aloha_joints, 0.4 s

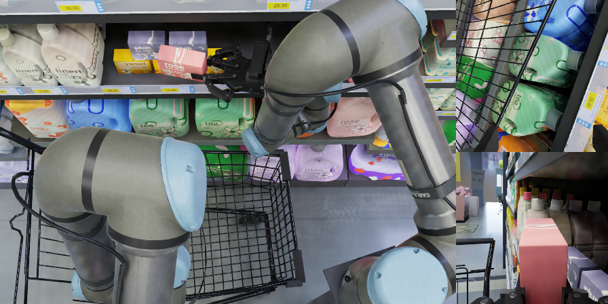R joints -77 -149 -114 72 137 -11, 584 -115 -84, 51 85 -9, 86 -51 7, 32. L joints -118 -142 -145 65 102 -118, 384 18 -200, 75 -13 -65, 67 15 73, 87. Camera 0 -11 920, 34 -10 -93, -31 -95 -2
[-2.059, -2.482, -2.538, 1.140, 1.778, -2.054, 0.99, -1.346, -2.594, -1.990, 1.265, 2.386, -0.200, 0.36]

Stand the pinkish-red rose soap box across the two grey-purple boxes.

[-2.059, -2.482, -2.538, 1.140, 1.778, -2.054, 1.00, -1.413, -2.637, -1.681, 0.928, 2.580, -0.275, 0.01]
